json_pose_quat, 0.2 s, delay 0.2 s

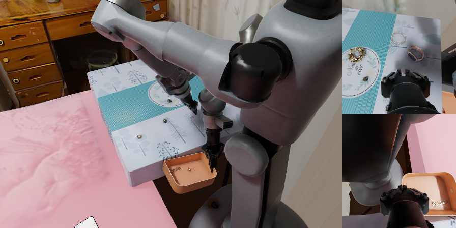R 116 94 -57, -33 31 -89, 39 91 18, 2. L 328 -42 30, -8 -42 -90, -98 18 0, 14. Camera -206 677 904, 48 -52 -71, -73 -68 0
{"right": {"position": [0.116, 0.094, -0.057], "rotation": [0.196, -0.176, -0.956, -0.128], "gripper": 0.002}, "left": {"position": [0.328, -0.042, 0.030], "rotation": [0.169, 0.626, -0.748, 0.142], "gripper": 0.014}}

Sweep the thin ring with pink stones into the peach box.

{"right": {"gripper": 0.000}, "left": {"position": [0.328, -0.048, 0.011], "rotation": [0.170, 0.628, -0.745, 0.144], "gripper": 0.013}}
